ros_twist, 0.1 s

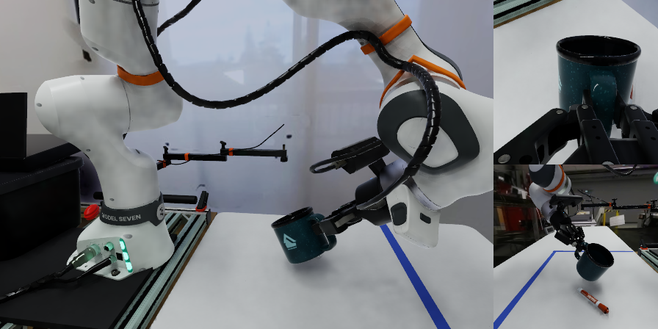R 393 14 131, -61 46 -65, 60 80 0, 24. Camera 323 -492 418, -15 94 -30, 99 15 -3

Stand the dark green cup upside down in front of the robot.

twist: {linear: {x: 0.004, y: 0.007, z: 0.001}, angular: {x: 0.01, y: 0.03, z: -0.03}}
gripper: {position: 0.000}
